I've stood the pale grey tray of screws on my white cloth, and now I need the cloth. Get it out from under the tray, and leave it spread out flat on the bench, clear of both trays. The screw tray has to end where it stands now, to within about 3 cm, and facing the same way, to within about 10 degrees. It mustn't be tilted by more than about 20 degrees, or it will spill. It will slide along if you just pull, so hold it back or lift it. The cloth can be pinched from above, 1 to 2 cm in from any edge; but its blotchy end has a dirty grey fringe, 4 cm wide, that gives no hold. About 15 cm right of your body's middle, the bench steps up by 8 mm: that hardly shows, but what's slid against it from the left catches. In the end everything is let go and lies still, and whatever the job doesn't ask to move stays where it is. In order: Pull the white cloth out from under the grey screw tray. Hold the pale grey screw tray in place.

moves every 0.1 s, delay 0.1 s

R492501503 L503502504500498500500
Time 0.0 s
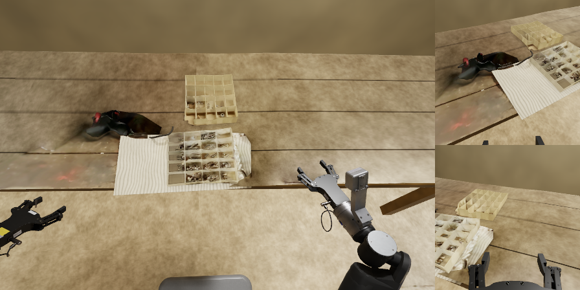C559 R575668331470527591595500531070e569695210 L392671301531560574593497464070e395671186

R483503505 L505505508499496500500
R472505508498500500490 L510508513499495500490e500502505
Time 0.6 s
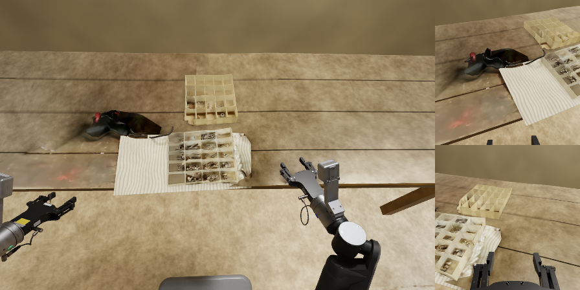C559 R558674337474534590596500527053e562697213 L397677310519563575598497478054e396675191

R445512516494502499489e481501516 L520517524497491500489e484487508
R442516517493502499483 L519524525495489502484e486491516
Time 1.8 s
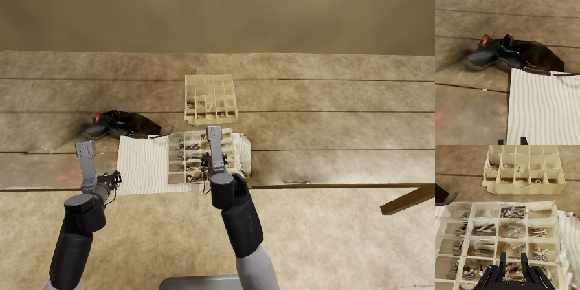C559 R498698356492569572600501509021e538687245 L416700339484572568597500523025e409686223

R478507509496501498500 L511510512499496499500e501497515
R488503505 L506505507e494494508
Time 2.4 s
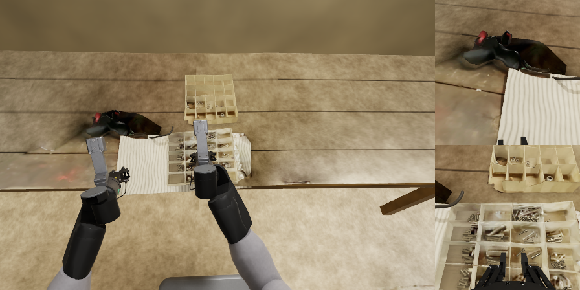C559 R492700359494571570600500508021e537683252 L419703342482572567596500526025e409685228

R498507503495500500500 L497507508499500500500
R498514506491500499500 L495515516498500500500
R500515510490500498500 L493519519497500500500
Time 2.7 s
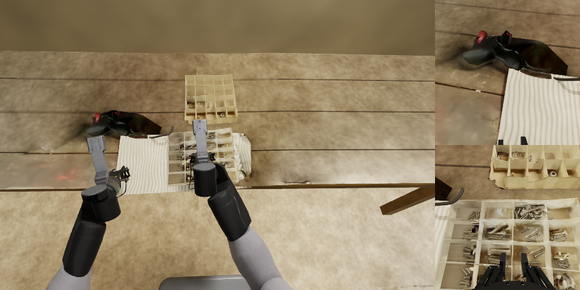C559 R491704359494576565600500509021e537681255 L418706345482573566597500526025e409684229

R500516510489500499500 L493520520e490488516
R501514509492501499500 L494518516498500500500e489488513
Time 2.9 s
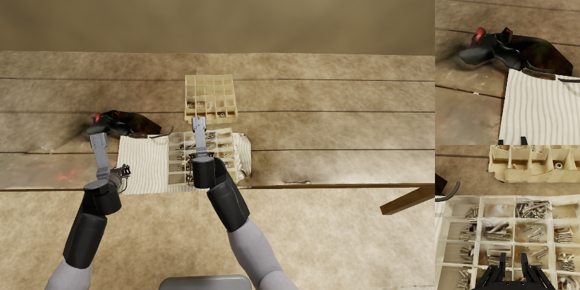C559 R491708361494581558600501509021e537677259 L417710349483574565597499526025e408682232

R502512508495501499500 L494517511
R500510504e511492512 L498512508
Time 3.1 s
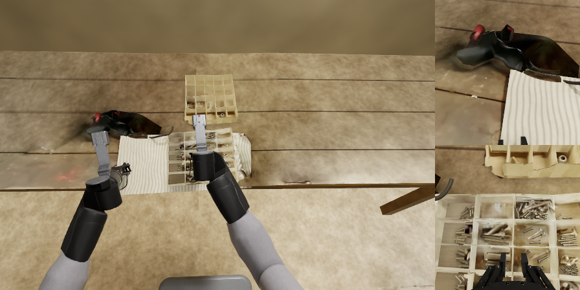C559 R491710363496583555600500508021e538675262 L416713351483575564597500526025e406680234

R499507502e515494510 L499509504
R506502504501500498479 L500504502500500499474
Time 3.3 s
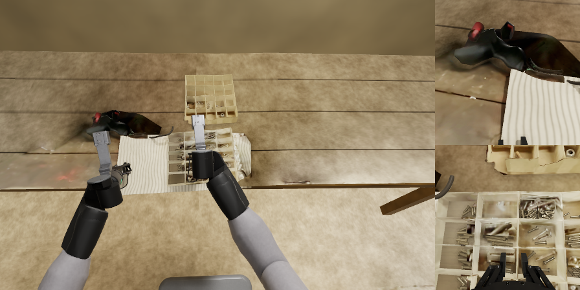C559 R490712363494584554600501508021e539674264 L415715353482575564597501526025e406680235

R504500502501500499479 L500503499499500499474
R502500501500500499491 L500502499499500500486
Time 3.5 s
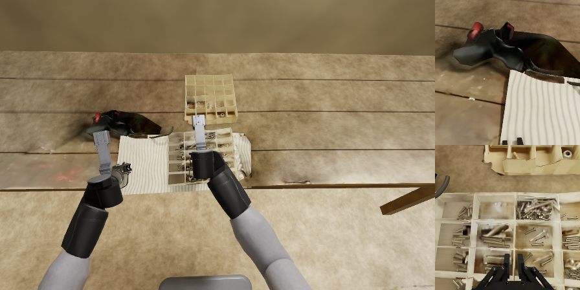C559 R491712363495584555600500508002e540673264 L416715353483575564597500526012e406680235

L499501499500500500488
L499501499500500500488
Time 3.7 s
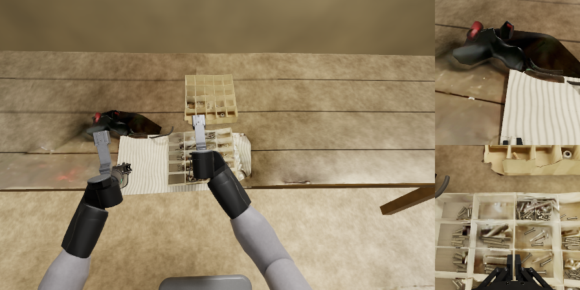C559 R491712363495584554600500508002e540673265 L416715353483575564597500526012e406680235

L499501499500500500488
R502497498 L499499499
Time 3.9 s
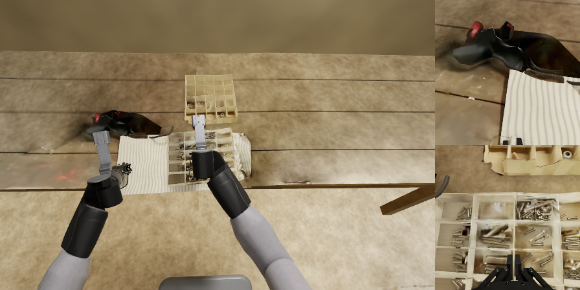C559 R491712363495584554600500508002e540673265 L416715353483575564597500526012e406680235

R504495497 L499497499
R503491496 L499494500
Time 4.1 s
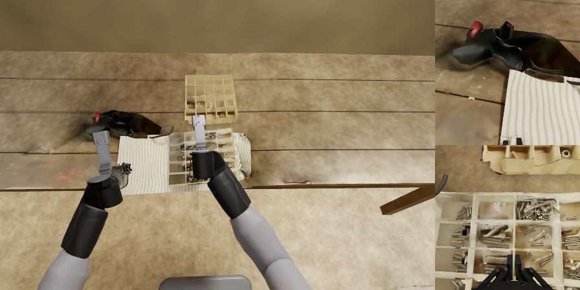C559 R492712362496584554600499508002e540674264 L416715352483575564597500526012e406680235

R503488496e513500503 L500492501e494494503
R501490499e513498505 L501493501e494494503
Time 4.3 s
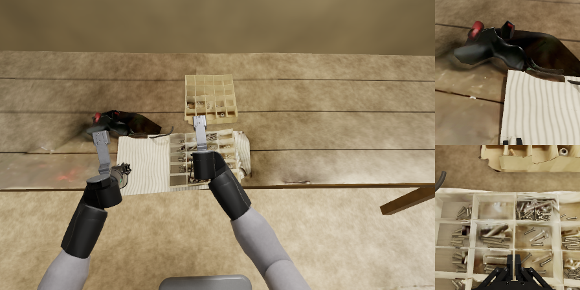C559 R492711360495585553600501508002e542674264 L415714352483576563597500526011e405679235

R503491504 L500495502
R500493503 L501498501
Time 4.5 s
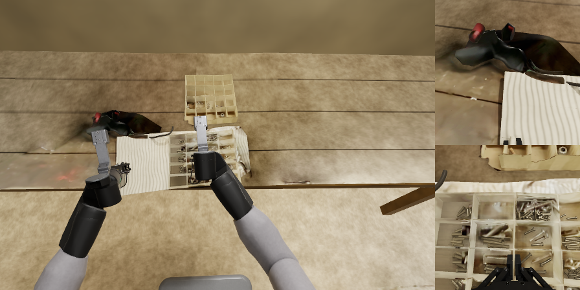C559 R493710361497585553600499508002e544674265 L415714352483575563597500526011e405679235

R498494502 L501498501
R498494502 L501498501
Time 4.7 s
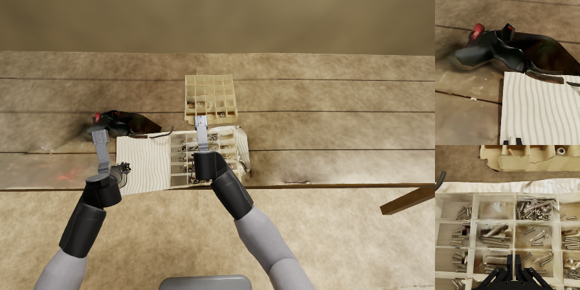C559 R493710361496584553600499508002e544674265 L415714352483575563597500526010e405679235

R498494502 L501498501
R499495502 L501498501
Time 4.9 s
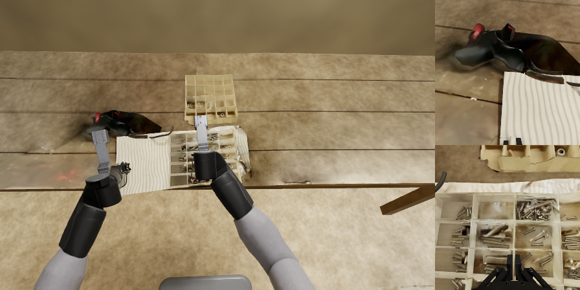C559 R493709361496584554600499508002e544674265 L415713352483575564597500526010e405679235

R499497501
hold
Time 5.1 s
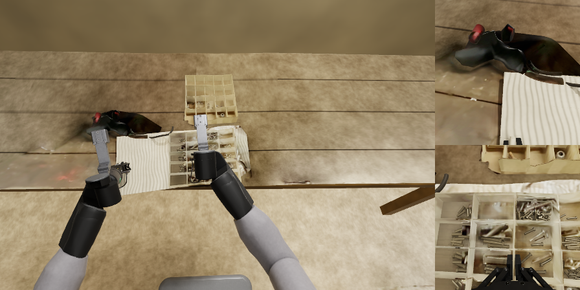C559 R493709361496584554600499508002e544673265 L415713352483575564597500526010e405679235

hold
hold
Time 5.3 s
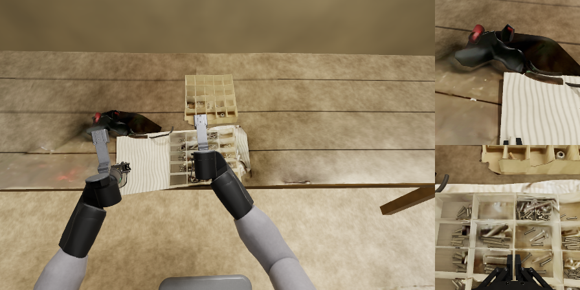C559 R493709361496584554600500508002e544673265 L415713352483575564597500526009e404678235

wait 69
L493500496500503500491
L485500492500507500491
R501500500 L471502488499509501491
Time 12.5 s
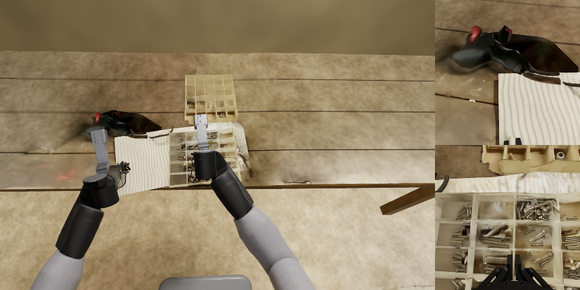C559 R493709361496584554600500508002e544673265 L414713351488575565598499520009e400676233

R501501501e515494508 L464502487500509502491
R502501501e518491510 L454501486500508502491
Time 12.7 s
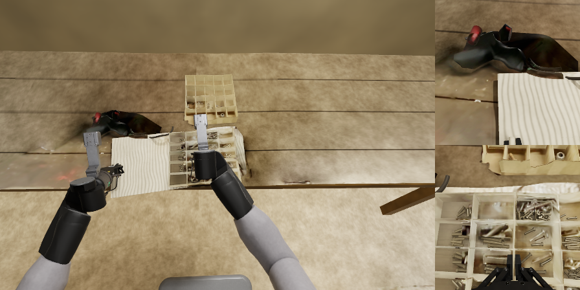C559 R491709360494584553600502508002e545672266 L407713349492574566599499513009e394671228

R508500504 L450502487499509501491
R507500503 L441502489499506502491
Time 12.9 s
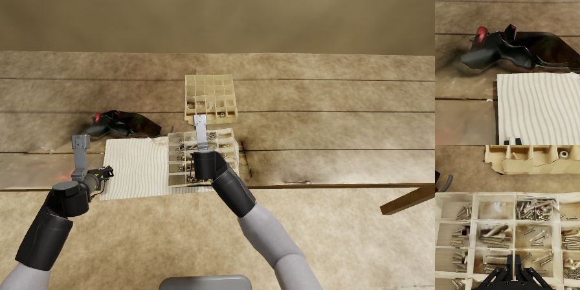C559 R493708361495584554600500508002e547671268 L399712347498574567600498505009e387665224

R503501501 L438503489500504502491
R504502501e514492508 L437504490
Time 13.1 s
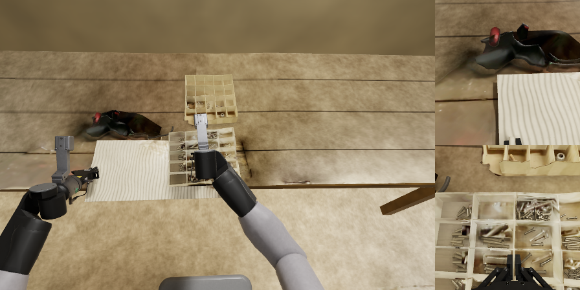C559 R493708361495584554600500508002e549670268 L388712346500573568600499501009e382658221

R504502501e516490509 L434504491
R509500505 L435503494499499501491
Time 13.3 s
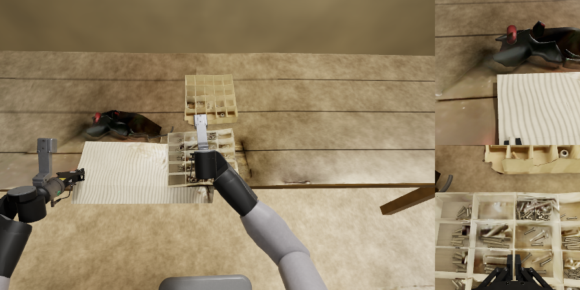C559 R492709361495584554600501509002e550669269 L375713344501574567600499500009e379654220

R506500503 L435501497
R504502501 L436502499
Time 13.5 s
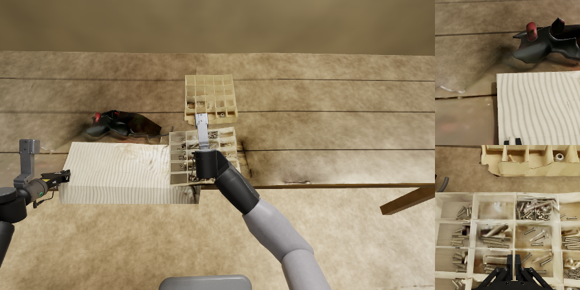C559 R493708362495584554600500508002e551668270 L362713344501574567600500499009e378651221

R504502501e510493505 L438502500501497500491
R503502501e511492506 L444503501501497500491e507505521
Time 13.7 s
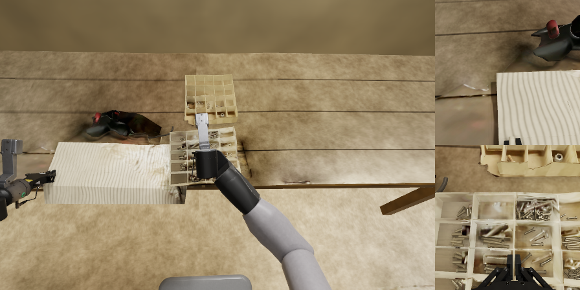C559 R493709361495584554600501508002e553667271 L350713344500574567600500500009e379651224

R506500504 L450504501e510505528
R504504503 L459502504501497499491
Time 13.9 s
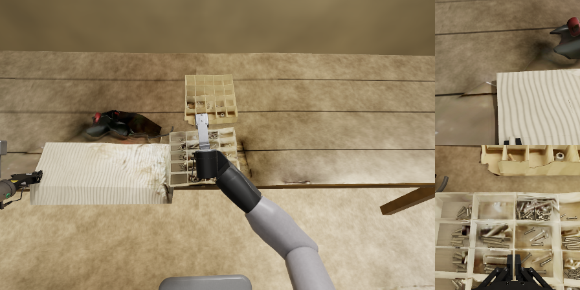C559 R494708362495584554600500508002e554666272 L339715343499574567600501500009e380651229

R503509501 L462501504501496499491
R504511501 L472501503
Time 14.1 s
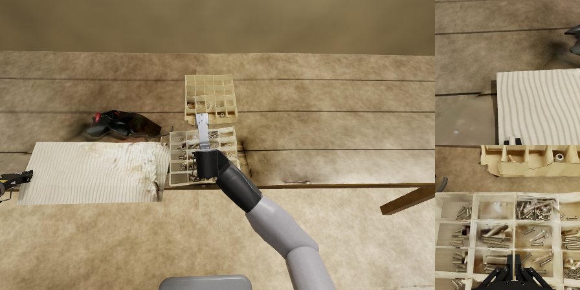C559 R493709362495584555600500509002e554666272 L331715344498574567600501502009e383650236

R504512500e507497502 L478499503
R504511500e508496502 L489499503
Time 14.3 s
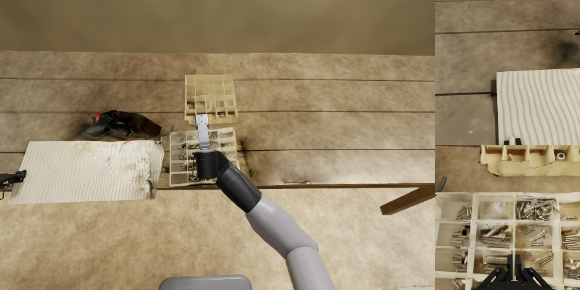C559 R493712362495584554600501508002e555666272 L326715344498574567600501503009e385649242

R505506502 L498498503
R504503501
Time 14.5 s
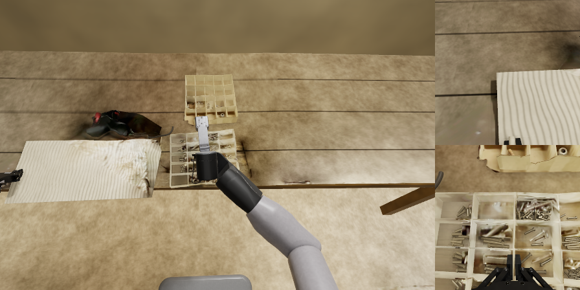C559 R494712362495584554600500509002e555665272 L326715345497573568600500504009e386647245

R504502501
R504502501 L499502499
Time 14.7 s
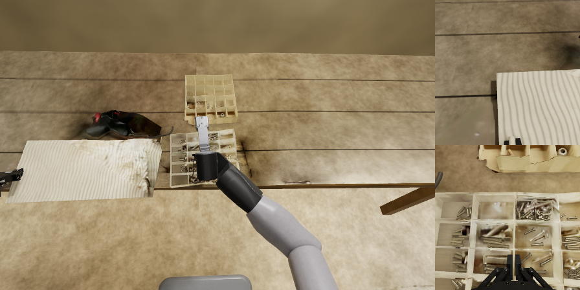C559 R494712362495584554600500508002e555665272 L326714345498573568600500503009e386647245

R503502500 L499502499
R503502500 Le499502497
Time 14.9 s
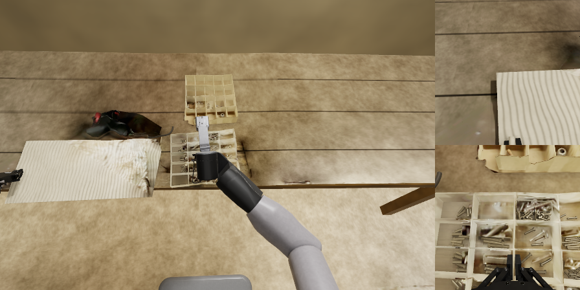C559 R494713362496584554600500508002e556665272 L325715344497574568600500504009e386647245

R502502500 Le499502496
Le499502496
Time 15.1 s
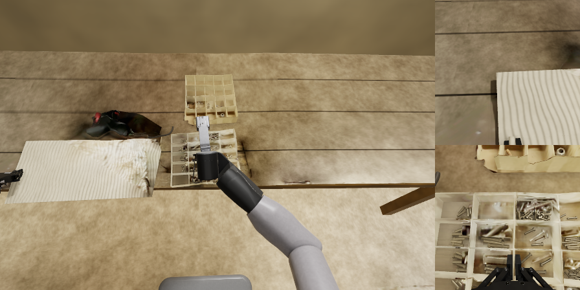C559 R494713362496584554600500508002e556665272 L326715344497574568600500504009e386647245

Le499502496
Le499502496
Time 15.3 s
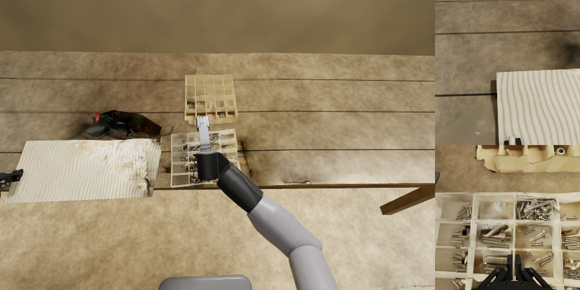C559 R494713362496584554600500508002e556665272 L326715344497574568600500504009e386647245

Le498502496
Le498502496
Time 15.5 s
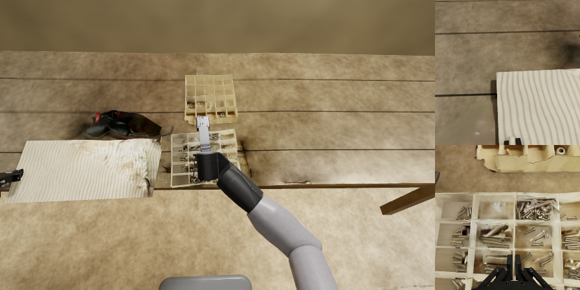C559 R494713362496584554600500508002e556665272 L326715345497574568600500504009e386647246

Le498502496
Le498502496
L502500503502501500491e500502499
L503500505503501500491e502502502
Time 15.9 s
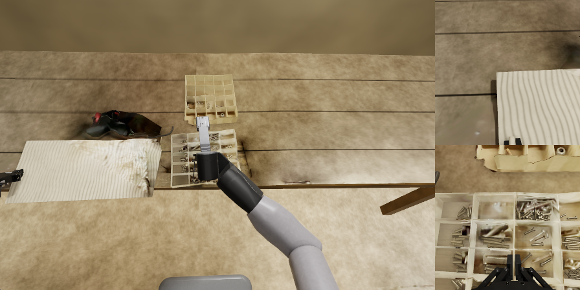C559 R494713362496584554600500508002e556665272 L326715345498573569600500503009e386648246

L504501506503501500491
L504502506502502500491
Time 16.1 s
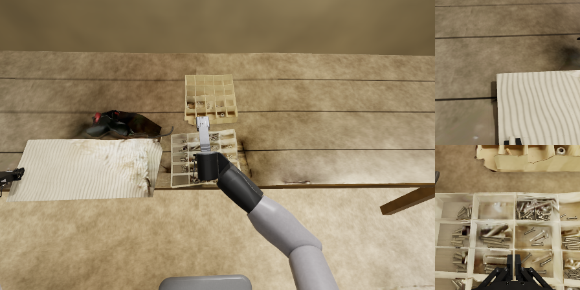C559 R494713362496584554600500508002e556665272 L327715346498571570600500502009e387648247

L502502503
L501500502
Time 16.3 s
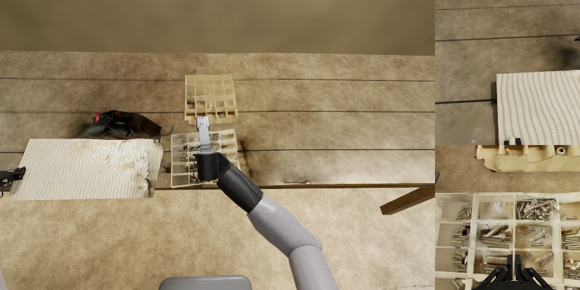C559 R494713362496584554600500508002e556665272 L327715347499570571600500501009e388647249

hold
Le498502496
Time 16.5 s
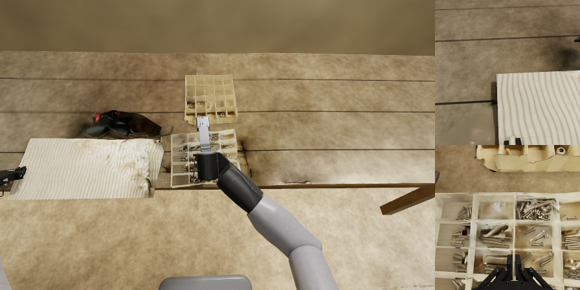C559 R494713362496584554600500508002e556665272 L327715347499570571600500501009e389647250

Le498503496
Le498503495
